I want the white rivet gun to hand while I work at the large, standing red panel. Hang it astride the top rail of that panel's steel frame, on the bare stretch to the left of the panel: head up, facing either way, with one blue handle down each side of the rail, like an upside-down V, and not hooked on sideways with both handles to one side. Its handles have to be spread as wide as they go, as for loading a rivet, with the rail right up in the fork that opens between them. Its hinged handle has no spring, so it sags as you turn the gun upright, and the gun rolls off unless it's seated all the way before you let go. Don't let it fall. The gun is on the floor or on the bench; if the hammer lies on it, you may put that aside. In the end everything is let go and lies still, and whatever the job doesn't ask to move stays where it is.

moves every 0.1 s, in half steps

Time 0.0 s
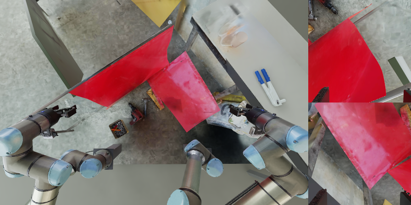C581 R612676271499587548400499498088 L383678269500588548400501499088

R507498501498504501500
R525492506495512504500
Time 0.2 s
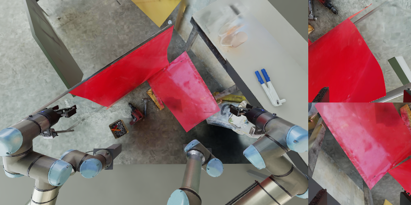C581 R613676271499588548400499499088 L383678269500588548400501499088

R552486513489524510500
R581480522485538516500
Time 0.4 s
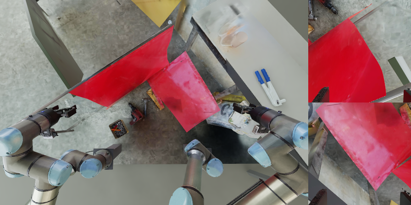C581 R618675272500589545400496508088 L383678269500588548400501499088

R607480526480548518500
R628482529477558522500
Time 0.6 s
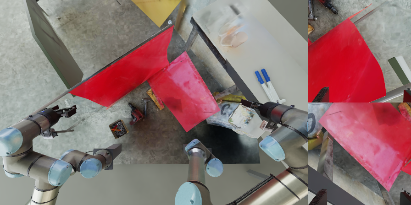C581 R628673275501592539403491524088 L383678269500588548400501499088

R644486530474564521500
R657492529474568521500
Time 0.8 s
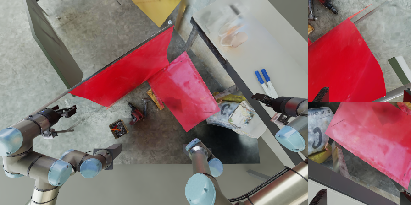C581 R642671278502595531412487545088 L383678269500588548400501499088

R661502524473570517500
R665512518473570517500
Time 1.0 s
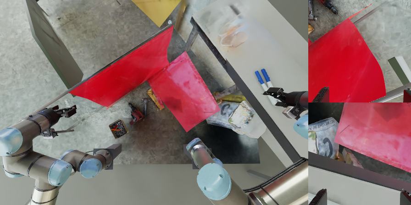C581 R657672280502598522425487565088 L383678269500588548400501499088

R659520515473568513500
R650526510475562512500
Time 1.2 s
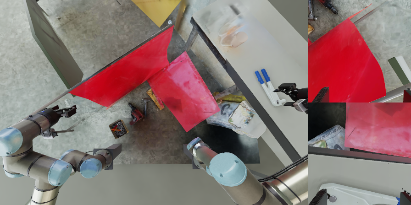C581 R671673281502599513441491580088 L383678269500588548400501499088

R633528507477556508500
R611528502481546507500
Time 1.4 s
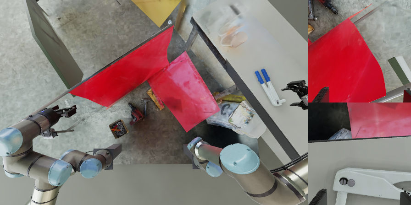C581 R683676282501600506456495590088 L383678269500588548400501499088

R583524499486534502500
R552518498490520502500
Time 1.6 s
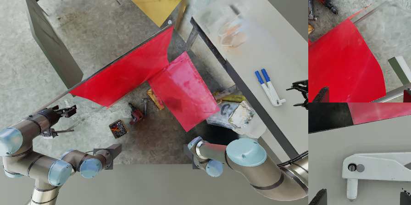C581 R690678282500600501465499594088 L383678269500588548400501499088

R523508498496510502500
R506502499
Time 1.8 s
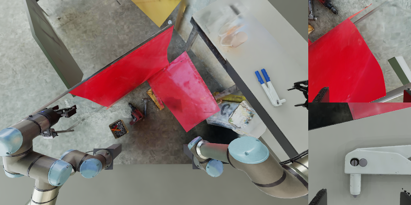C581 R692679282500600500468500595088 L383678269500588548400501499088

hold
hold
hold
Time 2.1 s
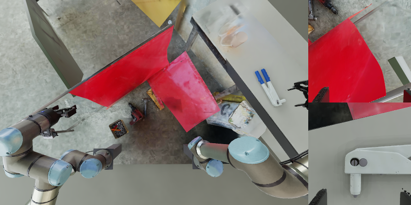C581 R692679282500600500468500595088 L383678269500588548400501499088

R501512497500500500460
R502522495500500500460
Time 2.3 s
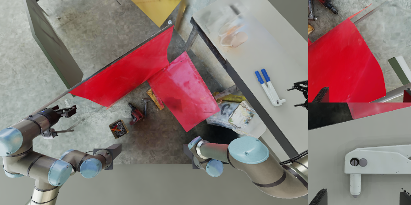C581 R692680281500600500468500595078 L383678269500588548400501499088

R503530492500500500460
R503526492500500500467
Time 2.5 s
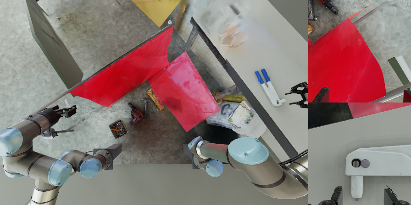C581 R693683281500600500468500595050 L383678269500588548400501499088

R503524492500500500483
R502520495500500500489
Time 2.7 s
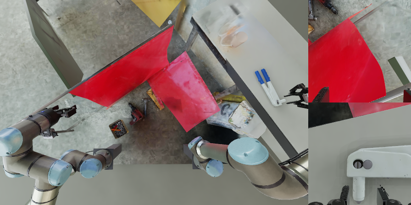C581 R693685280499600500468500595037 L383678269500588548400501499088

R502518495
R502516495
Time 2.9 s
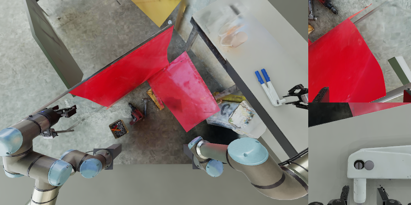C581 R693687280499600500468500595036 L383678269500588548400501499088

R502516495
R501510497
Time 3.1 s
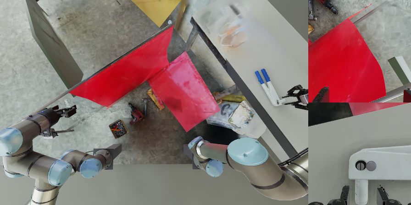C581 R693688279499600500468500595036 L383678269500588548400501499088

R501510497
R499508498
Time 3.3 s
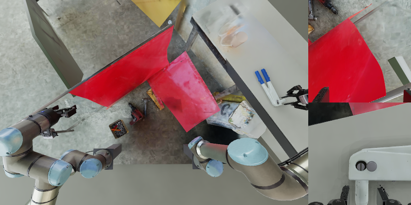C581 R693689279499600500468500595036 L383678269500588548400501499088

R499512498
R500510500
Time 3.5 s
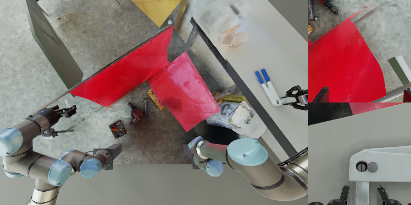C581 R693690279499600500468500595036 L383678269500588548400501499088

R500510500
R500508500
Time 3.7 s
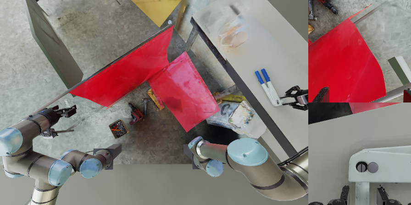C581 R693691279499600500468500595036 L383678269500588548400501499088

R500506500
R500506500
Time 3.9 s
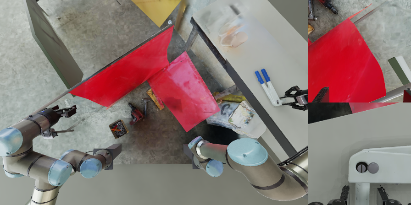C581 R693692279499600500468500595036 L383678269500588548400501499088

R500506500
R500506500
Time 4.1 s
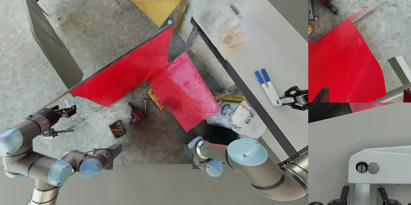C581 R693693279499600500468500595036 L383678269500588548400501499088

R500504500
R499504498
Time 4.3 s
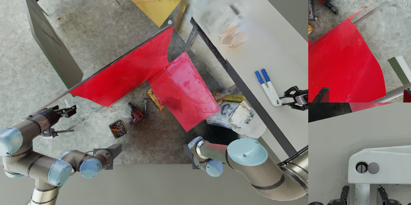C581 R693693279499600500468500595036 L383678269500588548400501499088

R499504498
R500504500
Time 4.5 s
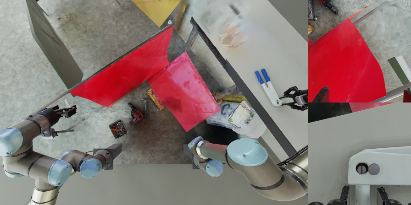C581 R693693279499600500468500595036 L383678269500588548400501499088

R500504500
R500506500
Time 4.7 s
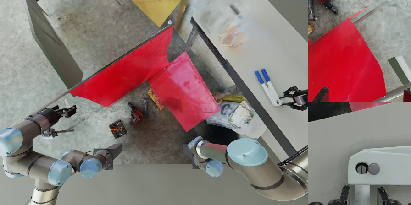C581 R693694279500600500468500595036 L383678269500588548400501499088

R500506500
R500506500
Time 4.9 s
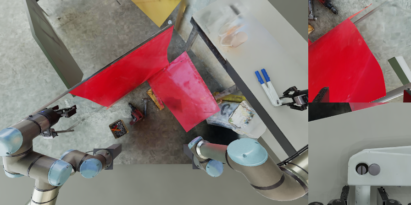C581 R693694279500600500468500595036 L383678269500588548400501499088

R500504500
hold
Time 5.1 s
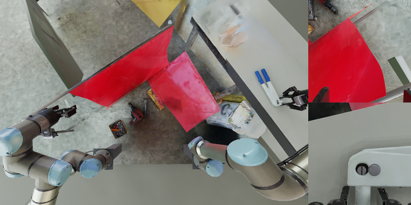C581 R693695279499600500468500595036 L383678269500588548400501499088

hold
hold
hold
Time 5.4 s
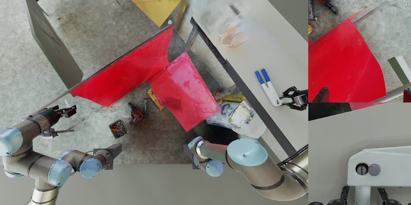C581 R693695279499600500468500595036 L383678269500588548400501499088

R500500500499502498464
R499500498499502498464
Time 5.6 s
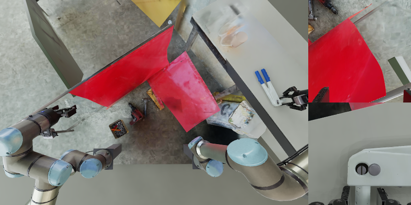C581 R693695279500600500468500595027 L383678269500588548400501499088

R499500498500500500466
R498500501500498500481
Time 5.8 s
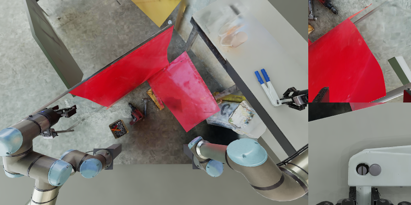C581 R693695279500600500468500595019 L383678269500588548400501499088

R500500500500500500481
R500500500500500500481
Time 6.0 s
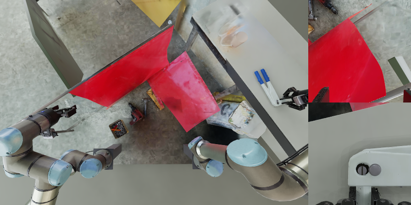C581 R693695279500600500468500595019 L383678269500588548400501499088

hold
hold
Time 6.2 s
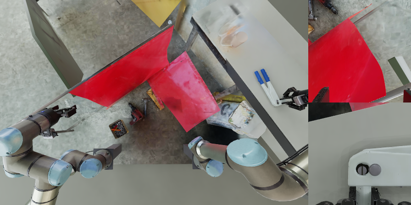C581 R693695279500600500468500595019 L383678269500588548400501499088

hold
hold
R500488500
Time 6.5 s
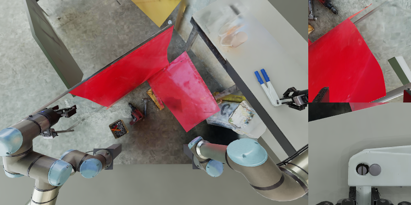C581 R693695279500600500468500595019 L383678269500588548400501499088

R500476500
R501466502
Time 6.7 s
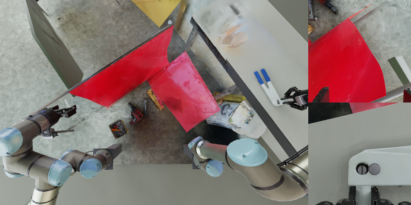C581 R693692279500600500468500595020 L383678269500588548400501499088

R501468502
R501468502
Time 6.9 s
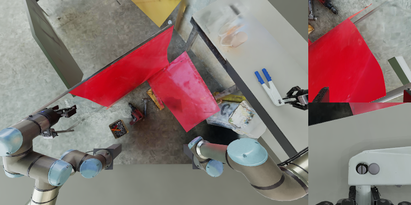C581 R693689279500600500468500595020 L383678269500588548400501499088

R500480500
R500492500
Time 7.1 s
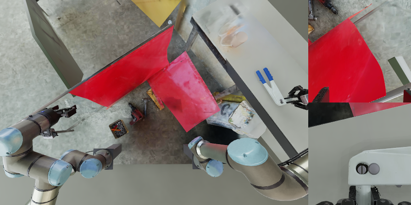C581 R693687279500600500468500595019 L383678269500588548400501499088

hold
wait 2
R494488520505496496490
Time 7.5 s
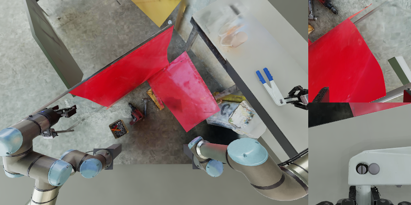C581 R693687279500600500468500595019 L383678269500588548400501499088

R472452573516484486490
R430394645533464471490
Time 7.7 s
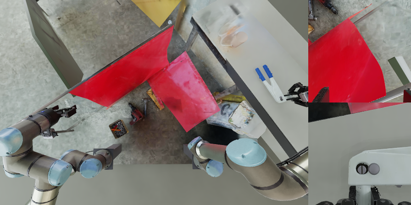C581 R690682287505600506462496592019 L383678269500588548400501499088

R372326705551444459490
R399370644539460471490
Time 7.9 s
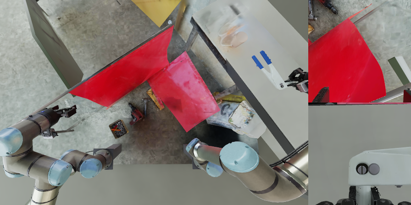C581 R679667305515596523446488583019 L383678269500588548400501499088

R350330651548450467490
R281272659561436461490
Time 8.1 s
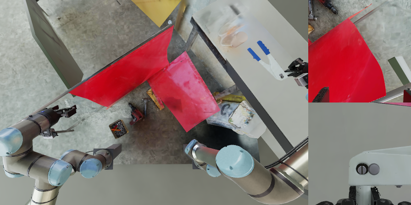C581 R666653318519590539433483572019 L383678269500588548400501499088

R297296638555444466490
R265278593558442469490
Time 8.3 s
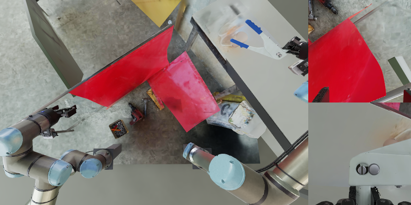C581 R646633330520579559419480554019 L383678269500588548400501499088

R206238555568432466490
R231264543562438471490
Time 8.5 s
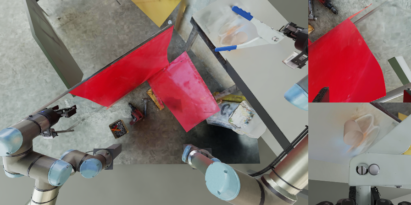C581 R617608336511561579406480529019 L383678269500588548400501499088

R245278482557446476490
R234270436562444478490
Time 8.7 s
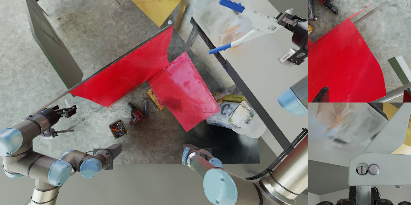C581 R597591335503547588402483512019 L383678269500588548400501499088

R261296437555450481490
R316338413546460485490
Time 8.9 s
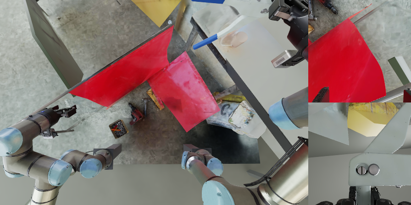C581 R575571328490531595401489493019 L383678269500588548400501499088

R348366410539466489490
R346362401540466490490
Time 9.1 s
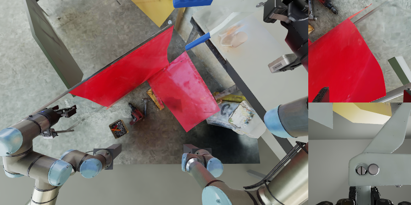C581 R559558319479518596402495480019 L383678269500588548400501499088

R437440450518486496490
R488486488
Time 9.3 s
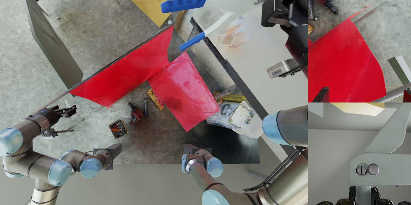C581 R554554315476514596403497476019 L383678269500588548400501499088

R501496497
hold
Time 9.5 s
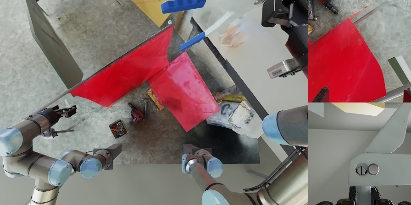C581 R555554315476514596403497476019 L383678269500588548400501499088

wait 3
R474516525498496505490
R403566587493482514490
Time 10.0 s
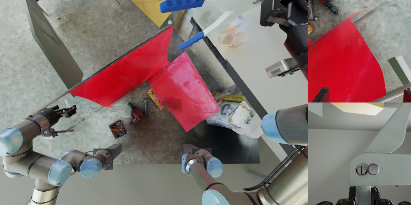C581 R551555318474514595404495474019 L383678269500588548400501499088

R300640652485466525490
R337618620489472518490
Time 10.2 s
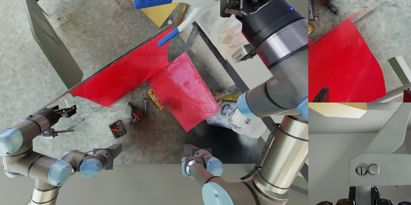C581 R533568332462516591408486464019 L383678269500588548400501499088

R282654610484470523490
R232690591480466524490
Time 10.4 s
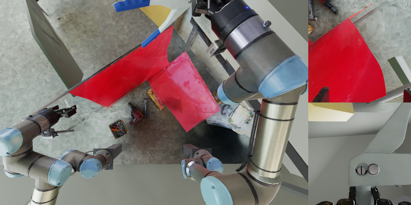C581 R516580340454516587412479457019 L383678269500588548400501499088

R261672573481470520490
R301648533484476514490
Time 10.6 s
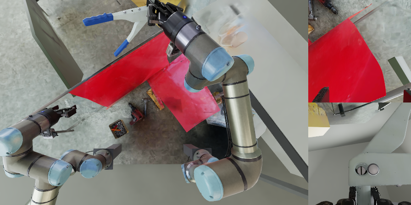C581 R493596346444518581418471450019 L383678269500588548400501499088

R359604510490484511490
R379592505491486509490
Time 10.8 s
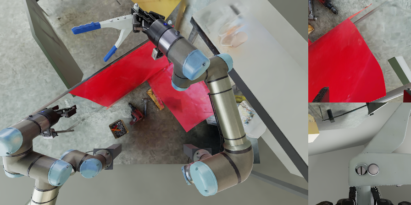C581 R478607347439519577423466447019 L383678269500588548400501499088

R472524502
R501504502
